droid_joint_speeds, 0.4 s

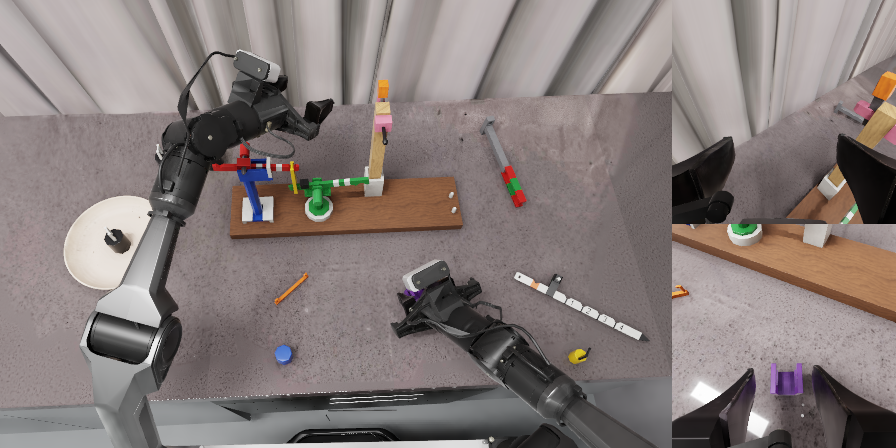R joints 36 66 -32 -15 16 19, 268 -135 57, 62 33 -71, 46 -89 0, 48. L joints -14 114 -122 -35 44 34, 532 47 259, 68 -60 -42, -64 -77 6, 89. Camera 2 9 852, 45 -1 -89, -3 -100 0

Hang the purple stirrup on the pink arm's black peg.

[0.01, 0.00, 0.00, -0.05, 0.00, 0.06, 0.57, 0.00, 0.00, 0.00, 0.00, 0.00, 0.00, 0.10]
